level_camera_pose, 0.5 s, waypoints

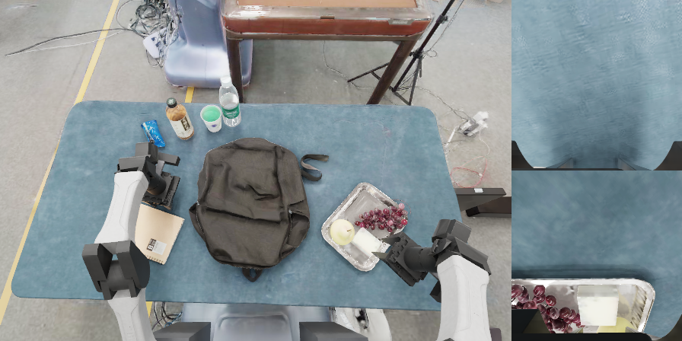R 348 808 107, -16 98 12, -68 -2 -73, 48. L -318 873 246, 2 100 5, 97 0 -22, 50. Camera 885, -1 92 39, 100 1 0
R587702277484598512432498427048 L421718312502600505597500478050

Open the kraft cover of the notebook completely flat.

R587702277484598513432499427048 L420715308501600504598500479050
